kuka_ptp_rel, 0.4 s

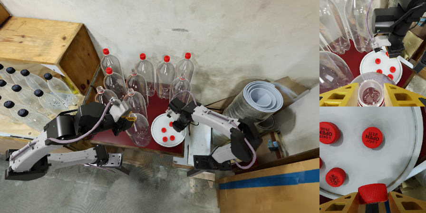R joints 45 85 57 -55 1 -2, 190 -119 84, 9 7 -99, 74 -68 1, 30. L joints -65 44 71 -58 -8 -5, 120 115 348, 49 -70 -51, -82 -58 0, 25. Camera -145 -4 913, 49 0 -87, 2 -100 1

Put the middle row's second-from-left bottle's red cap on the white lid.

R: PTP_REL {A1 -0.21, A2 3.30, A3 -4.30, A4 5.11, A5 0.28, A6 -0.90}
R: GRIP(23.6)
L: GRIP(18.4)
